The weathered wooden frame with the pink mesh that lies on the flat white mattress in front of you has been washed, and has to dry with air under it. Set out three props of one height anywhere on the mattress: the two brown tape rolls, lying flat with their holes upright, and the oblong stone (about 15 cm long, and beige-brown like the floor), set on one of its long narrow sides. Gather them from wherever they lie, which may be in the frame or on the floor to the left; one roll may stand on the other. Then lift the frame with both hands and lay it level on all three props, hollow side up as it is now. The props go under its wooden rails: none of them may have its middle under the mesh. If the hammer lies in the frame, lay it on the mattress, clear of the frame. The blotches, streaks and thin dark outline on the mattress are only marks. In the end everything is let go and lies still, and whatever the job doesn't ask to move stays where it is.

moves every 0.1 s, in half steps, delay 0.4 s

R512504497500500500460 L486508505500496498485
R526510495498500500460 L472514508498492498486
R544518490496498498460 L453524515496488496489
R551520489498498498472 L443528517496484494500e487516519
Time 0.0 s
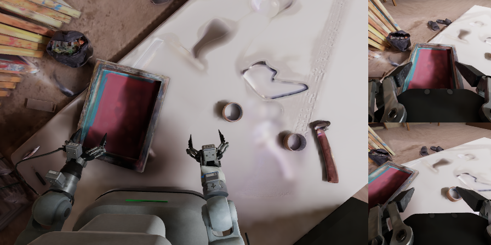C585 R506714247488559580599497517102e533636104 L402712249515558580599498483102e373638105

R557520487498500498484 L437532519496480496500e485518521
R557524485496500498493 L439534519494480496500
R559522487496498498500 L439534519494478494500
R559522487496498498500 L435532520496476494500
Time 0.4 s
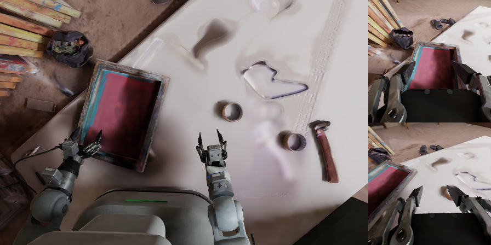C585 R513716247487560579598498518054e535635105 L395716251510559580599494491087e374640107

R559522487494500498500 L437532517494476492500e499524524
R557522485 L435532518494476492500e492524529
R559520487496498498500 L435530522494476494500
R559524485494498498500 L437534519492472492500
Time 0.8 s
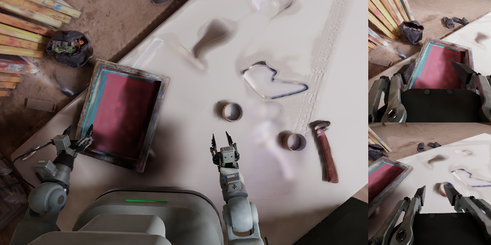C585 R524720244487562578598498518047e540632105 L383722255501562579599490507087e374645111

R559522487494498498500 L439532519494472492500
R557522487 L437530519494472492500e492526536
R559520487496498498500 L437532517491470490500e480524541
R559522485494498498500 L439530521494472492500
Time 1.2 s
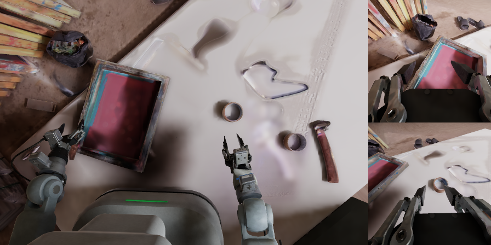C585 R534724242486564575598498519047e544631106 L370729259491566574596485525087e375650116

R559520489494498498500 L441532521494472492500
R559522487494498498500 L437534517491472490500e495528548
R559520489 L437532519491472490500e481524551
R559520489496500498500 L435530522494472492500
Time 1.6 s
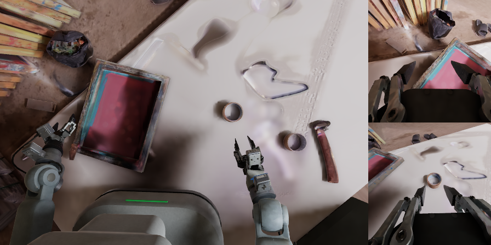C585 R545728239485567573598499521047e549629108 L358735262480571568587481545087e376656124

R559520489494500498500 L441530521494470492500
R560518491494498498500 L439532517492470492500e487522559
R560520491 L439532519493472490500e473516560
R559520489496498498500 L435530520494474492500
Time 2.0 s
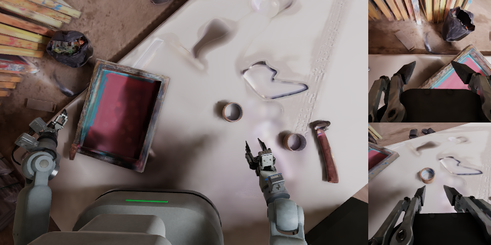C585 R556732237485569570598499522047e553628111 L346741266472576559575478563087e375662133

R559522487 L439534517492472492500
R562518491496500498500 L439532519492472492500e486514569
R559520489494500498500 L441532519493474490500e478508567
R560518491 L437532517494476492500
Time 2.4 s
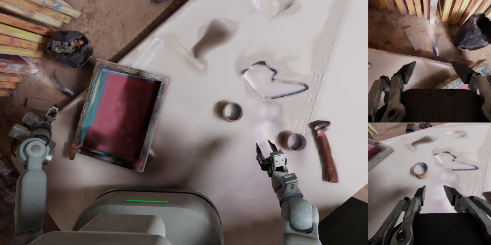C585 R567736234484572568597499524047e557628114 L334748269466581549559478578087e374666145

R560518491496498500500 L439534517494476492500
R559520489 L437532517494476492500
R558520491496500498500 L437530517494478494500
R547522487 L445528513494480494500
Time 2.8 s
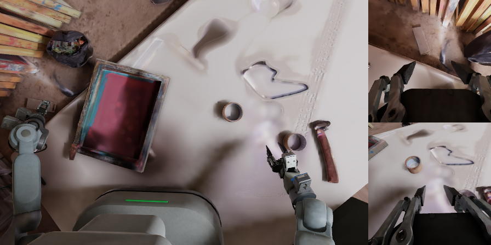C585 R578740233484574566597499524047e561628118 L322754273463585538542479588087e372669159

R532512492 L464522508496486496500
R526510493 L470518506498490496500e484492533
R524510495498498500500 L474516505498492496500e484492529
R524510495 L472512506498492498500
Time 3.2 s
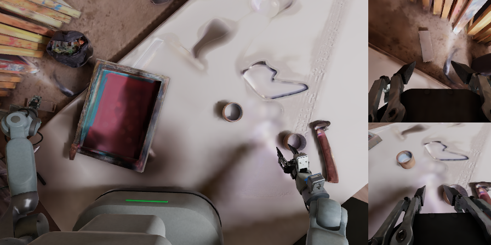C585 R589743231484575564597499525047e564629122 L310760276462588529528481594087e371669171

R516506499 L486510507
R510506497 L488508503
R510504497 L486508503498496500500
R512504497 L484508505
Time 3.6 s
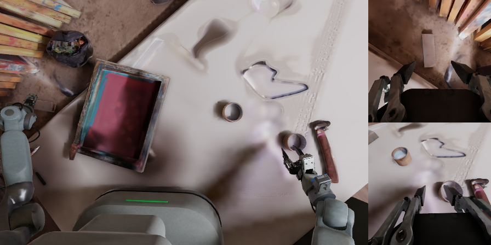C585 R594745230484576563597499525047e566630125 L305763277462589526522482596087e368668178

R512504497 L486506505500496498500
R510504497498500500500 L486506503
R510506497 L486506503498496498500
R506504500 L492504502
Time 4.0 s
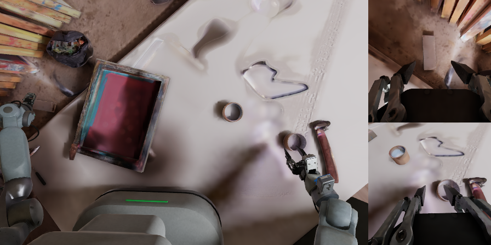C585 R596746229484576563597500525047e566630126 L303764278462589524519482596087e367667182

hold
hold
hold
hold
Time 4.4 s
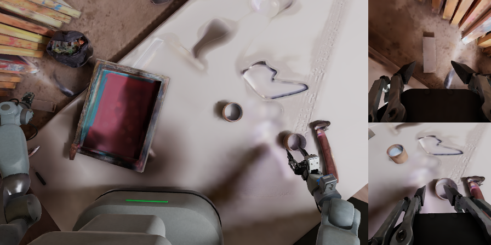C585 R598747229484576562597500525047e567630127 L300765279463590523517483597087e367667185

hold
hold
R502512506
R505524512
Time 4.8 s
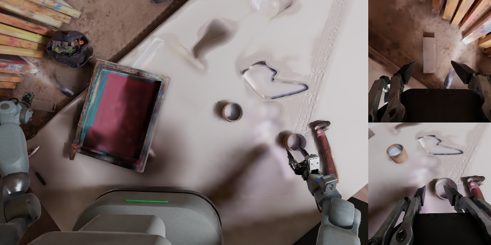C585 R598747229484576562597500525047e567631129 L300765279463590522517483597087e366667185

R503540514
R499544514
R496534506
R496528506
R498528506
R496528504
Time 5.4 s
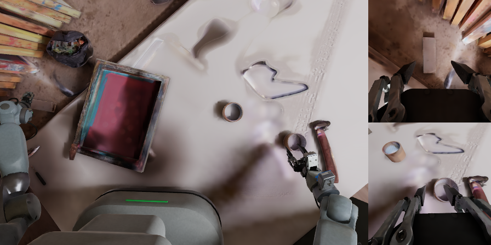C585 R598753231484576562597499526047e567635132 L300765279463590522517483597087e366666185

R498518502
R498514502
R496516502
R496518500
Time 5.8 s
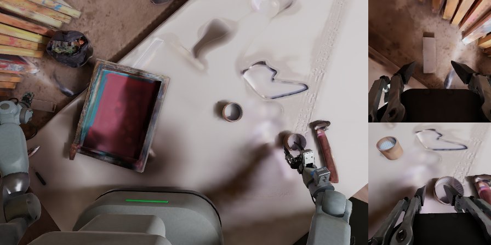C585 R598758233484576562597500526047e566639136 L300765279463590522517483597087e366666185

R496516500
R498514502
R496514502
R496510500
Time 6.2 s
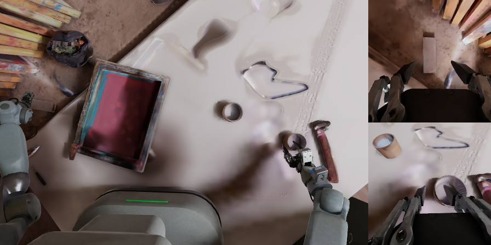C585 R598761233484576562597500526047e565641138 L300765279463590522517483597087e366666185

R496504498
hold
hold
hold
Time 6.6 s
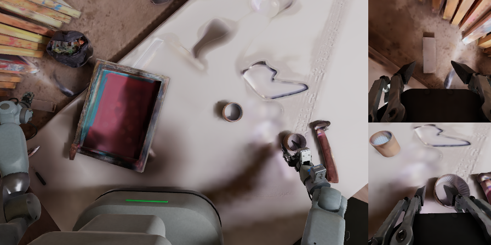C585 R598763234484576562597500525047e565643140 L300765279463590522517483597087e366666185

hold
hold
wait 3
R502500500500498500460
R502500500500498500460
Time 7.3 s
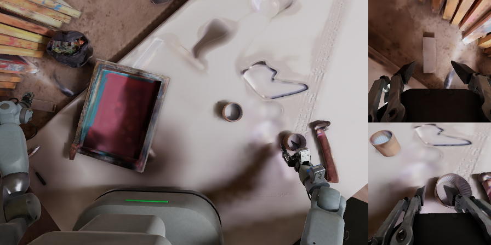C585 R597763234484576562597500526047e564643140 L300765279463590522517483597087e366666185

R502500502500500500463
R500500502500500500482
hold
R500500502500500500495
R500500502500500500495
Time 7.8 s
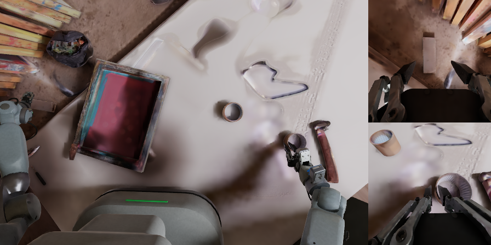C585 R597763233483577562597500526005e564643140 L300765279463590522517483597087e366666185

R500482500 L500502500
R500466500 L500504500
R485452513 L498506502
R467448526500498500495 L498508502
R450454537502494500495 L496508502
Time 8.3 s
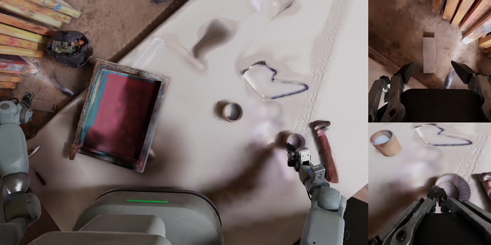C585 R597762234483577562597500526005e565642139 L300765279463590522517483597087e366666185

R446462543 L498510500
R440472541 L496508500
R438476543500496500495 L498508500
R436480544 L496508502
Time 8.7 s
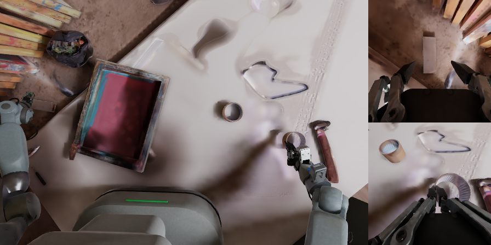C585 R592754238483577562596500527005e566638134 L300767279463590522517483597087e366666186

R436482546502496500495 L498508502
R434484546 L496508500
R434488544502496502495 L496508500
R432488546500494502495 L496508500
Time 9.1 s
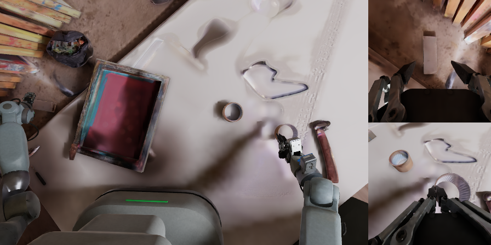C585 R581749246482577561596500528005e565637133 L300769279463590522517483597087e366666187

R436488546 L498508502
R434488548502496500495 L498510500
R432490546 L496508500
R434490546502496502495 L496508500
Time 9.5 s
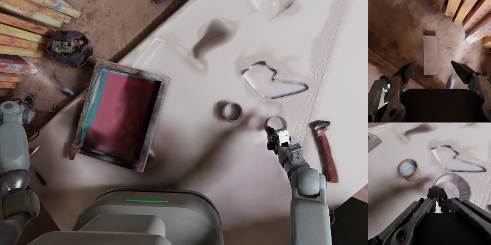C585 R569747254481577560595500531005e564640135 L299770279463590522517483597087e366666188

R434490548502494502495 L496508502
R436492548 L498510502
R434494546502496502495 L498508500
R434494546502496502495 L498508500
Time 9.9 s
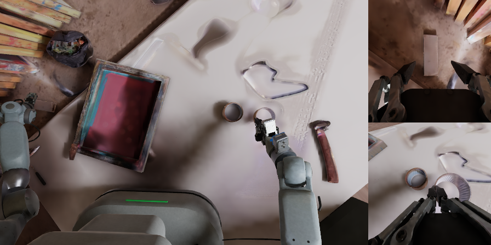C585 R557745262479577560594500533005e563644138 L299772279463590522517483597087e366665189

R436496546500496500495 L496508502
R434494546 L496508502
R434494548502496502495 L496508500
R434496548502494502495 L498508500
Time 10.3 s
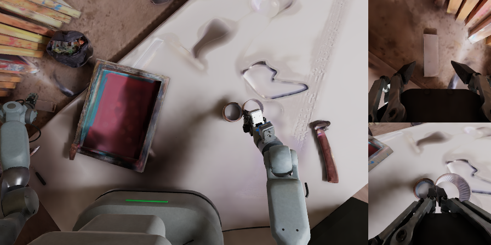C585 R545745271477577560594500535005e560649144 L299774279463590522517483597087e366665191

R438498545 L498508500
R438498545500496500495 L498508502
R436500544e490518545 L496510502
R436500546502496500495e491516547 L496510502
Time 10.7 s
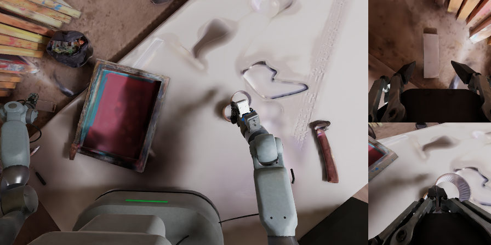C585 R533744280475577559592500538005e557654150 L298776279463590522517483597087e365664192

R436502544 L498508500
R436502544500496500495 L498508500
R436502546500494502495 L498508502
R438502545 L498508502
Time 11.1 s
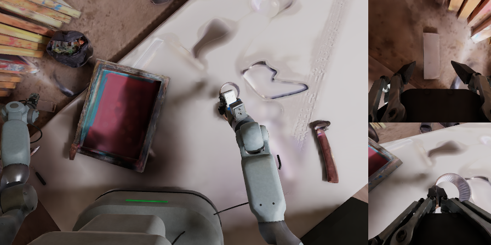C585 R521744288474577559592500540005e553658159 L298777279463590522517483597087e365664194

R438504543500496500495 L496508502
R436506544 L496508500
R438506545500496500495e477510553 L498508500
R438506543e479508555 L498510502
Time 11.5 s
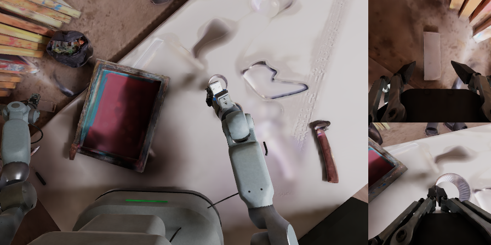C585 R509745297472577558590500543005e548662168 L298779279463590522517483597087e365663196

R440508543500496500495 L498510502
R436510542 L498508500
R438512543500496500495 L498508500
R440512543 L496508502
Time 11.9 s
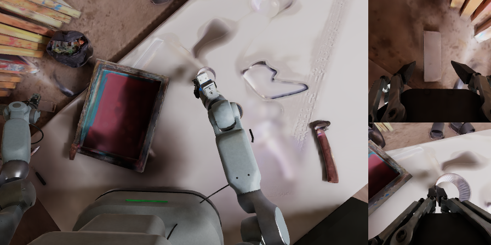C585 R497746305471577557589500545005e542665178 L298781280463590522517483597087e365663198

R440514543 L496508502
R440516543500496500495 L498508500
R440520541e465494560 L498510500
R446524541 L498508502
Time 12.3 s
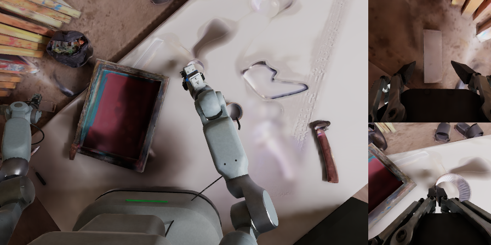C585 R485749314470577556588500547005e535667188 L297783280463590522517483597087e365662200

R452526535500498500495 L498508500
R467520522 L498504500
R479522515 L498504500
R481524513e492488530 L498504502
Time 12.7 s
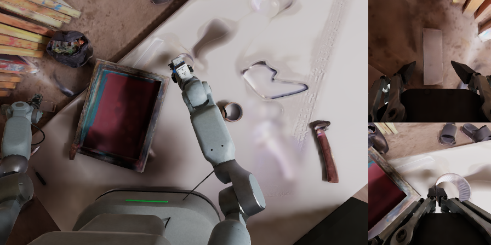C585 R473752322469577556587500549005e527666198 L297784280463590522517483597087e364660203

R479522511500498500495e494488532 L498504502
R490514507
R496514502
R492514502
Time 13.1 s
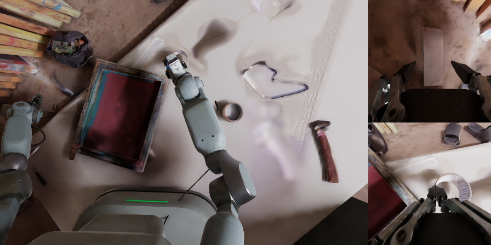C585 R467757326468577556587501549005e522665205 L297785280463590522517483597087e364659205

R494514502 L498502502
R494514500e501492516
R494508500e507492514
R500510500
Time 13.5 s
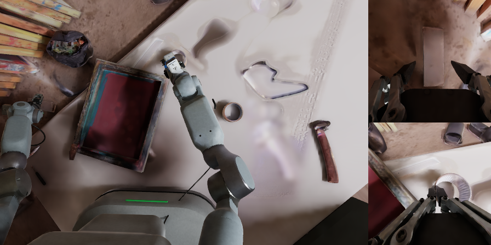C585 R467760327468577556587500549005e521664208 L297786280463590522517483597087e364659206

R502512502
R498510500
R494504498
R496504496
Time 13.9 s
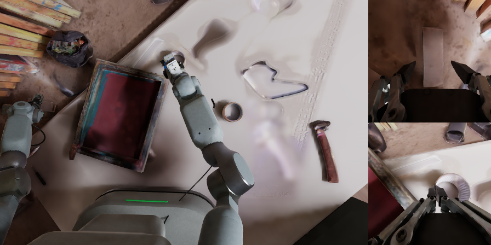C585 R466762327468577556587500550005e521663210 L297786280463590522517483597087e364658207

R496504496
R496504496
R496504494
R496504494
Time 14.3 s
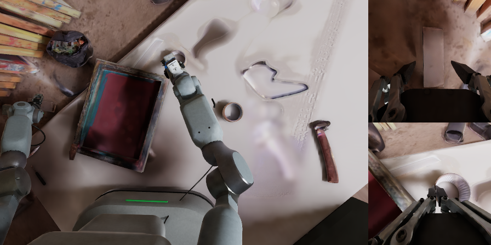C585 R466762328468577556587500550005e521663211 L297786280463590522517483597087e364658207

R498502496
R498502496
R498502496
R498502496
R498502496
R500502496
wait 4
L500506500
L500510500
L502508498
L502504496e502502496
Le501506490
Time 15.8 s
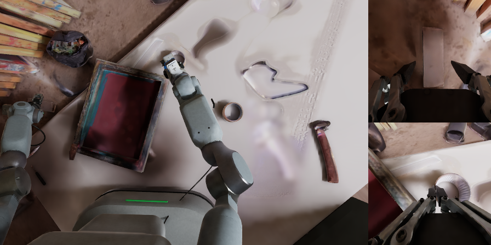C585 R466763327468577556587500550005e520663211 L297786280463590523517483597087e364658207

Le501506490
Le501506490
R502502500500500500540 L500500498502500500460e501506490
R502502500500500500540 L500500498502500500460e501506490
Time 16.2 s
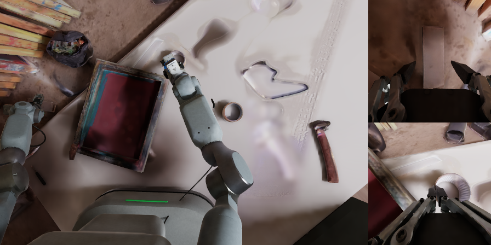C585 R465763327468577556587500550005e521663211 L297787280463590522517483597087e364657210

R500496506502500500540 L502502498500500500460
R497486514502500502534 L504500502500500500476
R495486512502498502522 L504500502500500500482
R496492508502500500512 L502500500500500500482
R500498504 L500500500500500500482
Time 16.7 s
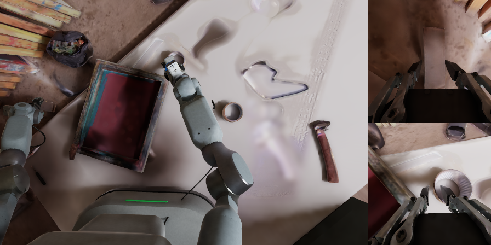C585 R466765325468578555587500550043e521663210 L296787280462590523517482597053e364657209

hold
hold
hold
R498498500 L500484500500502500490
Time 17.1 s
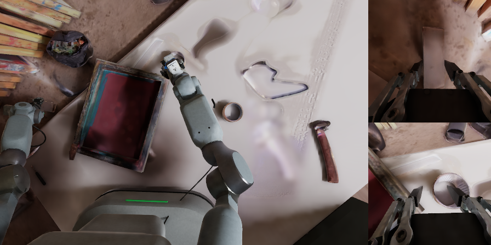C585 R466763327468577556587500550064e521663211 L297787280462590523517482597053e364658208

L500468500500504500490
R500498500 L502444504506514502490
R502498498 L507426512510522501490
R504482496 L518424505510528501490
R510468493e538496490 L524424503508530502490
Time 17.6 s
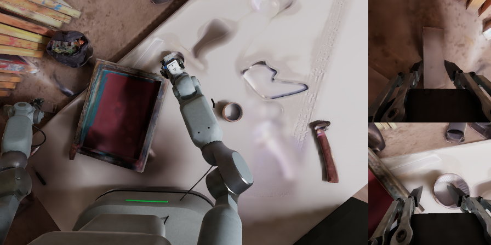C585 R466763327468577555587500550064e521663211 L298786278464591522518484597053e364660201

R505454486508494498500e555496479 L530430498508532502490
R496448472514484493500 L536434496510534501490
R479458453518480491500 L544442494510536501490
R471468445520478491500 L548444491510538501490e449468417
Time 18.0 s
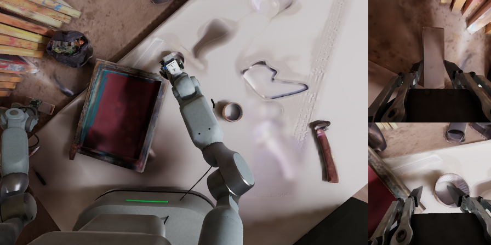C585 R466760326468577555587501549064e524663209 L303774278470590532535480591053e363665181

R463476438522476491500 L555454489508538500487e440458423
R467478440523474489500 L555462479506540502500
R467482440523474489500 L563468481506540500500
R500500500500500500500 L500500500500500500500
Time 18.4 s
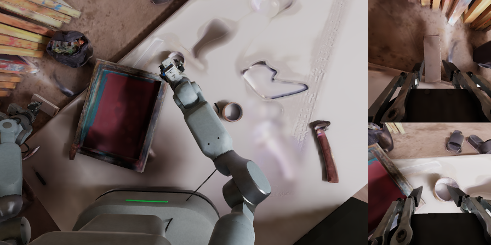C585 R464751319465572560580489559064e534663202 L312762277480587544556473578038e358663165

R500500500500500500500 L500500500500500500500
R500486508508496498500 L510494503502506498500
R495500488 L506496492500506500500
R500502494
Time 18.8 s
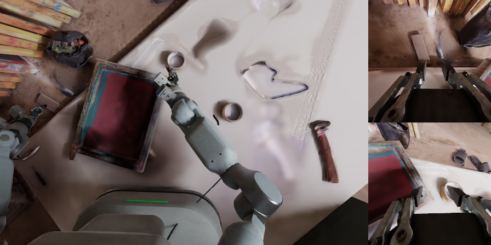C585 R460750310462568563572479566064e540663196 L319757274488586549569472566034e350657155

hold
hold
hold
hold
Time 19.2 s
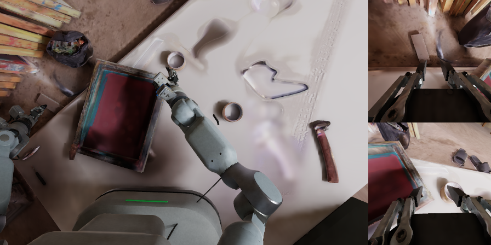C585 R459748312461566565571476567064e540663196 L321757274490586550571471564034e350657155

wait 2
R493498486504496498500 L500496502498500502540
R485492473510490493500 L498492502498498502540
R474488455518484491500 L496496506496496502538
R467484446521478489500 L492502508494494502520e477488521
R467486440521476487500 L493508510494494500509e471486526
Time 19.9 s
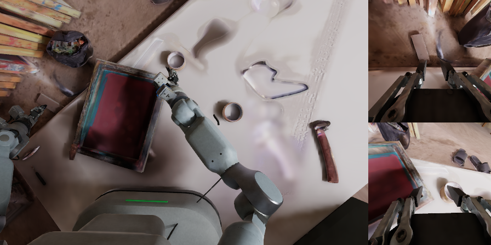C585 R459747311461565565570475567064e541662196 L320756274489586550571471564044e349657155

R467484444523474487500 L488512505492496504500
R467484448523474487500 L492516504492494502500
R471486449523474487500 L494514506494492502500
R471486451525474487500 L494512504494492502500e487494525
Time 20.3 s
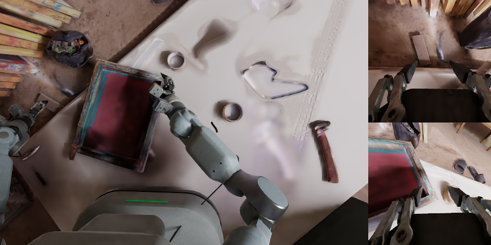C585 R454745301457560568557460571064e545661192 L319756276487587547569474567082e348656157

R473488453525474487500 L496512504492494502500e483490525
R473488451523474487500 L490510503492496504500
R474488455523474487500 L494510506494494502500
R474486459523474487500 L494512502492492502500
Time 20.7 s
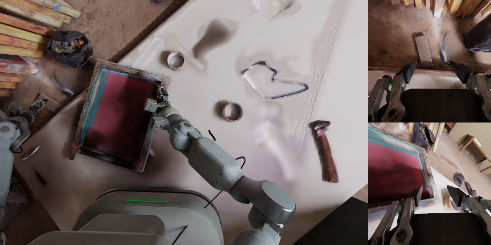C585 R448741291450552569538441571064e549659190 L318759277483589543566478572083e347656162

R476484461523476487500e510494495 L496512504492494502500e496498528
R476484461525476487500e510494495 L496512506494494502500e493496526
R474486457523474489500 L490510503492494504500
R476488455523474487500 L494512502492494502500
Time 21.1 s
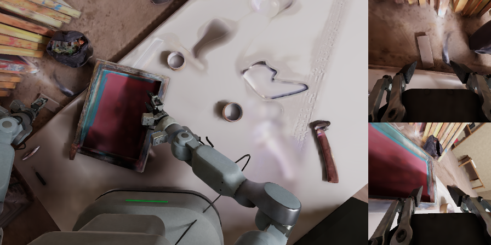C585 R443739282442546567518427566064e552657190 L316760277479590537563484576083e346656166

R478484461525474487500 L498512506494494502500
R474484457525474489500 L496512504492492502500
R474484457525474487500 L494512504492492502500e500498530
R474486455523476487500 L494512506494494502500e498496530
